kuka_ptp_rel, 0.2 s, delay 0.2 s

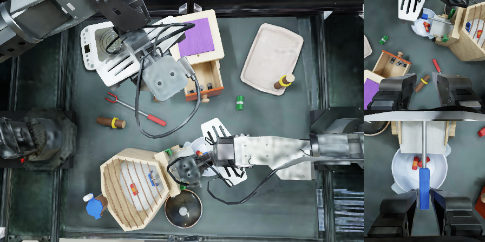R joints 2 8 12 3 63 -23, -29 -70 122, -5 10 -99, 91 42 0, 14. L joints 25 10 -20 -20 95 74, 117 67 282, -29 -19 -94, -61 79 3, 26. Camera -1 5 702, 9 3 -100, 0 -100 -3

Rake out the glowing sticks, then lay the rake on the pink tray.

R: PTP_REL {A1 0.84, A2 3.96, A3 -5.95, A4 0.01, A5 1.98, A6 0.03}
R: GRIP(0.0)
L: GRIP(26.1)
